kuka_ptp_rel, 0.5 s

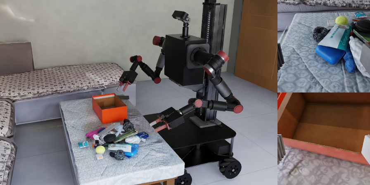R joints 105 -80 -87 -121 33 92 0, 394 -229 171, 63 39 -67, 31 -92 -25, 70. L joints -49 -89 106 -141 28 34 -18, 389 401 156, 93 0 -36, -1 -100 -2, 70. Camera 943 1677 869, -32 -88 -34, -94 34 0

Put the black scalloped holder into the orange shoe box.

R: PTP_REL {A1 3.07, A2 -1.09, A3 -3.10, A4 4.19, A5 1.44, A6 -0.31, A7 -1.99}
